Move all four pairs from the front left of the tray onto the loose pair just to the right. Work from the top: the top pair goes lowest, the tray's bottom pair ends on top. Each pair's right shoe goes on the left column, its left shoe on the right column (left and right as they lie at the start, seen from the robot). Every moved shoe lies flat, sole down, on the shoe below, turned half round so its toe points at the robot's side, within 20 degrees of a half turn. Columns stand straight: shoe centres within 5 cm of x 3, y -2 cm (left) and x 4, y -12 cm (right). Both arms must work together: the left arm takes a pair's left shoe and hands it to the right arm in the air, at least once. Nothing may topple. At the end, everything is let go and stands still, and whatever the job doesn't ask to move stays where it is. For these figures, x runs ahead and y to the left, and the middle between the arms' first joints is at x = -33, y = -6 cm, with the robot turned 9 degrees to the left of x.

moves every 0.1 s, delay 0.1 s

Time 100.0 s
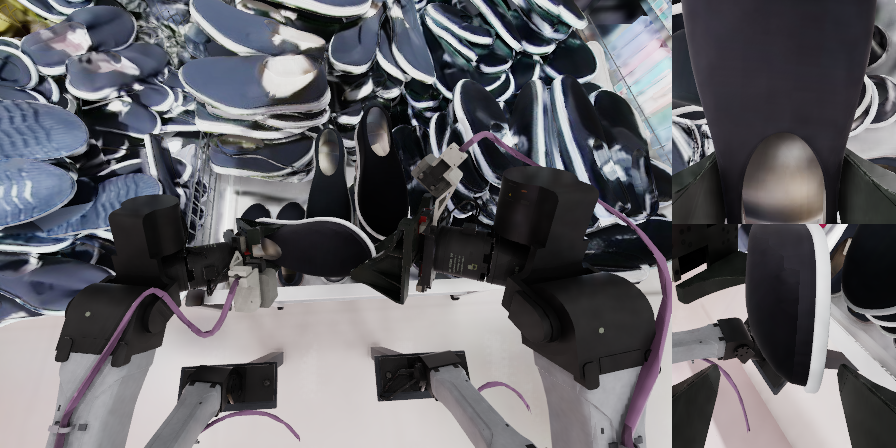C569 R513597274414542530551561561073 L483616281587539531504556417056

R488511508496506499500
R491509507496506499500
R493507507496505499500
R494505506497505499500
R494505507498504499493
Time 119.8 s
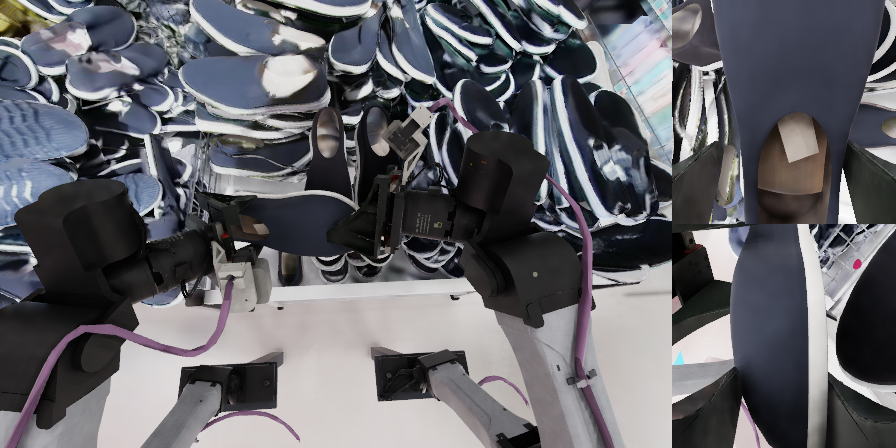C569 R502592284407528525538568563043 L474598284573547551507568427071

R499495495499498503490 L475480474501507498500
R501494497499501504490 L483483476503504496500
R503493498498504506490 L493489482505501494500
R506493498496508509490 L499504479500494492500
R509490497494512512490 L500516473494488490500
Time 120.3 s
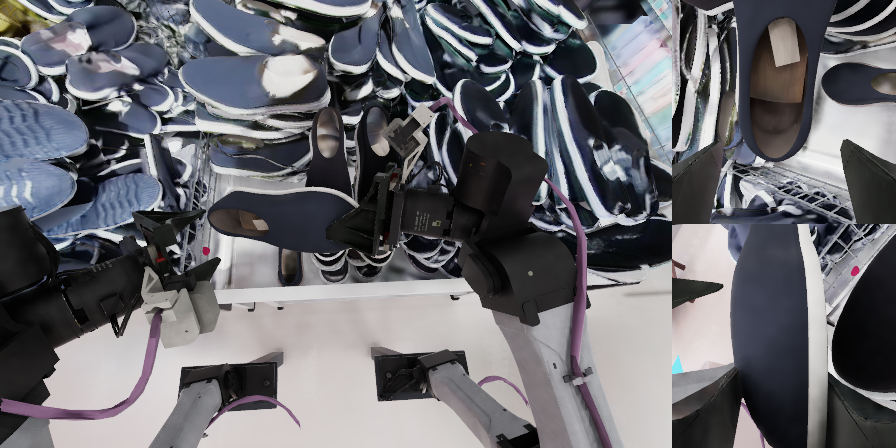C569 R502592285407526527537568563043 L461593275566549557512568428071

R512487497492516514490 L501532478488481487500
R514487498490519516490 L499546485481475485500
R516488501489522518490 L500561494475471483500
R517489504488524519490 L499571503470468482500
R518490507487526520490 L498580512468464482500
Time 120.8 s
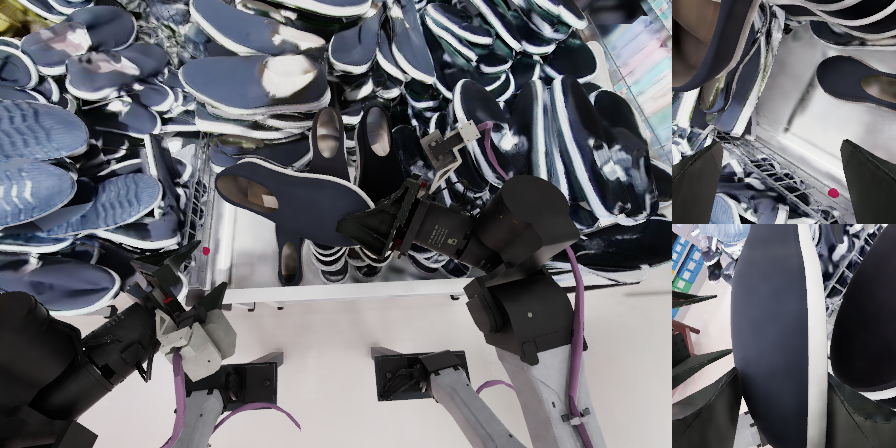C569 R507589286412511546538575554043 L462600268555543572537565433071

R519489509487527522490 L497583518468462484500
R521489512488529523490 L497585522468460485500
R522488513489530524490 L498586524469460485500
R523488513490530524490 L500588527469462485500
R525488513491531524490 L502590525469463485500
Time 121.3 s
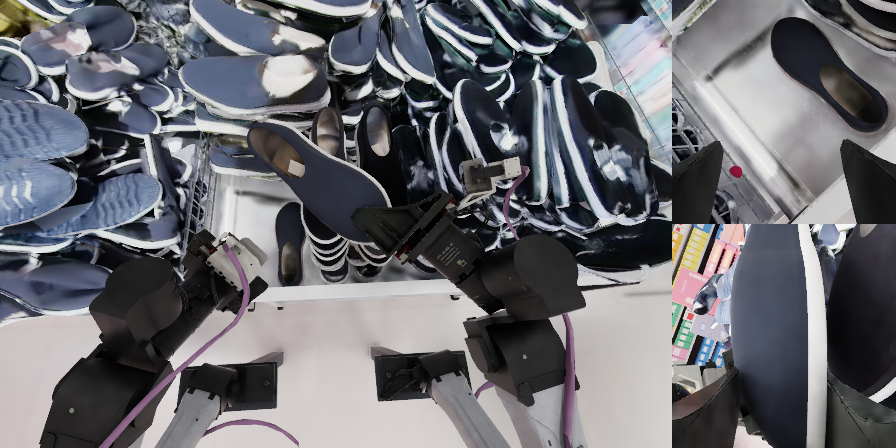C569 R513588289430501572535588533043 L464625279534556575575533442071

R526488514493532524490 L505587522471466485500
R528488514494532524490 L508584518473468485500
R530490514495532524490 L510577513475471485500
R531492514495532524490 L511573509477473485500
R530495512496530522490 L512565502479476486500
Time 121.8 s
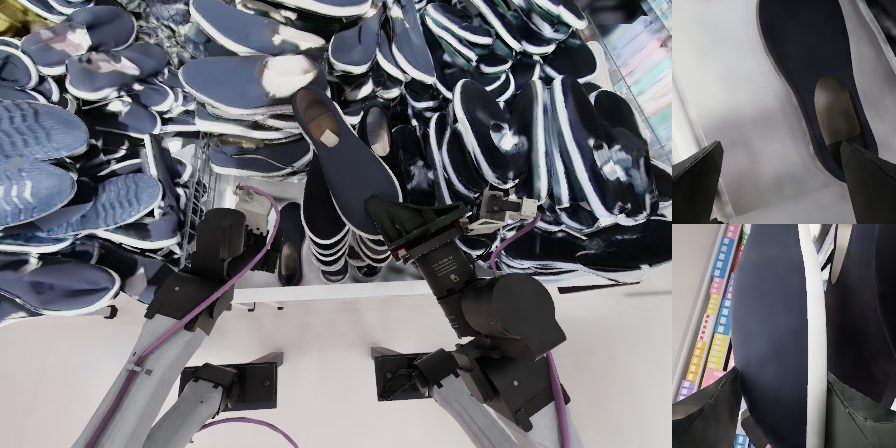C569 R519588292458497591524596514043 L465653295515574566597503475071

R530497511496528521490 L512559497480477487500
R529500509497525519490 L510544490484481488500
R526502507499522518490 L509533485487484489500
R521508504500517515490 L511517487493491490500
R517513502500513513490 L513508491496497492500
